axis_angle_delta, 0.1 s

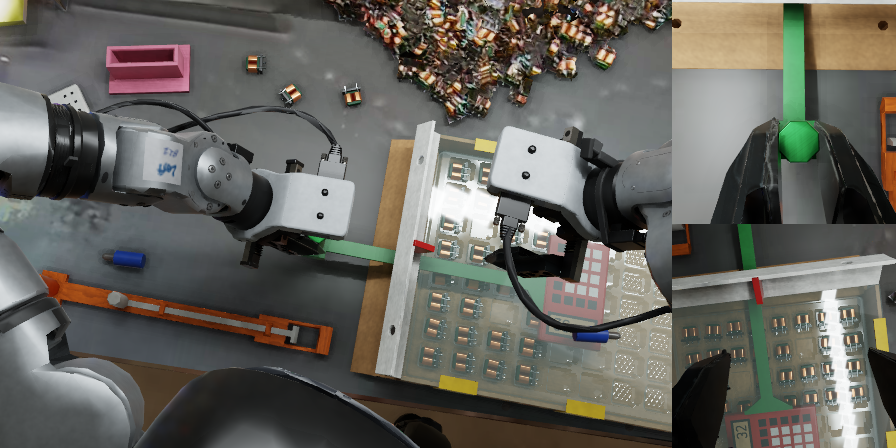R 299 -43 141, -11 48 -87, 98 20 -2, 79. L 218 99 63, 16 -54 -83, -95 -30 2, 18. Camera 100 17 724, 20 11 -97, 47 -88 0

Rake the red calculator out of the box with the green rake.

right position: 0.0 0.0 0.0; rotation: -0.15 0.76 -0.63 0.1; gripper: 8.0
left position: 0.4 -1.0 0.3; rotation: 0.01 -0.62 -0.78 1.6; gripper: 0.0
